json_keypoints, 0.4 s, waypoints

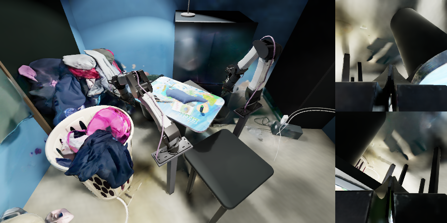R 226 -302 -24, 25 21 -95, -76 -56 -32, 0. L 498 322 -28, 18 -21 -96, 47 -84 28, 0. Camera -373 582 722, 62 -40 -68, -53 -84 1
{"right": {"points": [196.4, -327.5, 89.5, 233.4, -296.1, -20.7, 218.3, -307.4, -27.2]}, "left": {"points": [476.2, 347.4, 87.4, 502.6, 313.4, -25.0, 493.3, 330.2, -30.5]}}

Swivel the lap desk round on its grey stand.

{"right": {"points": [194.3, -322.3, 92.1, 228.0, -281.8, -16.2, 212.4, -292.3, -23.1]}, "left": {"points": [467.0, 340.1, 87.5, 505.1, 301.2, -19.9, 495.4, 317.1, -27.3]}}
